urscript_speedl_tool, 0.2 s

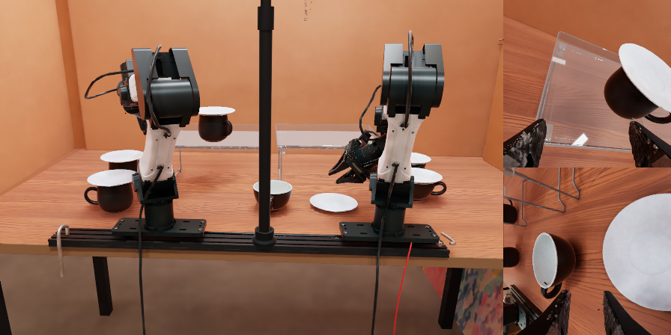R 222 340 990, -66 63 42, 69 72 -1, 25. L -229 217 1114, 24 38 89, 90 -42 -6, 71. Camera 443, 0 31 95, 100 0 0

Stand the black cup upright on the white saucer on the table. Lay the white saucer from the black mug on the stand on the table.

speedl(in_tool([0.007, -0.087, 0.046, -0.16, -0.20, -0.62]), a=5) # right
rq_move(177) # right
speedl(in_tool([0.040, -0.011, 0.032, -0.22, -0.54, -0.51]), a=5) # left
rq_move(88) # left
